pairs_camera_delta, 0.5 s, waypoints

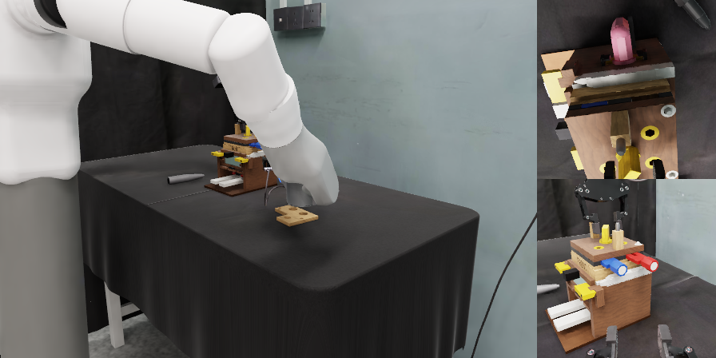R 21 -50 1080, -16 -24 96, 99 -6 15, 35. L -58 -158 1282, 12 98 12, 80 -17 57, 34. Camera 360, -1 -97 -26

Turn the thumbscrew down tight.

R: position x=-1 y=+0 z=+0 rotation rx=+0.0 ry=-0.1 rz=-0.1 grip=-1 | L: position x=-3 y=-3 z=-5 rotation rx=-1.4 ry=-44.2 rz=-12.8 grip=+1
